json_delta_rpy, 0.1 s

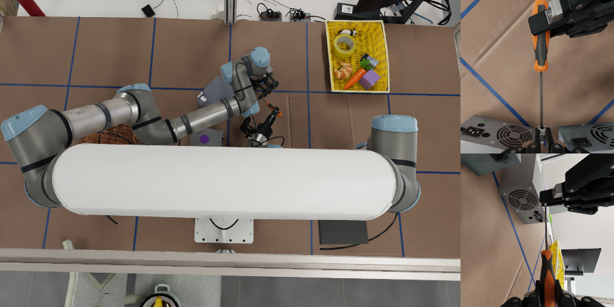R 447 -224 113, 84 -46 -29, 21 -22 95, 24. L 548 -123 118, 1 2 -100, -70 72 0, 11. Camera -147 -9 1627, 25 -1 -97, 1 -100 1

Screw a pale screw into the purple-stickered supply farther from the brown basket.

{"right": {"grip": 0.00}, "left": {"position": {"x": -0.7, "y": -0.5, "z": 0.2}, "grip": 0.00}}
